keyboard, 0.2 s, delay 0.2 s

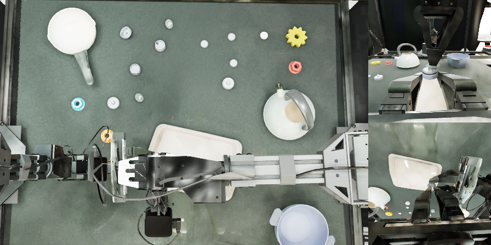R -23 728 -12, 0 100 0, -100 0 0, 3. L -26 760 -6, 100 -8 1, 1 0 -100, 24. Camera 856, 3 99 11, 100 -3 0

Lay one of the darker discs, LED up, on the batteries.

R> a1 z15 L> x9
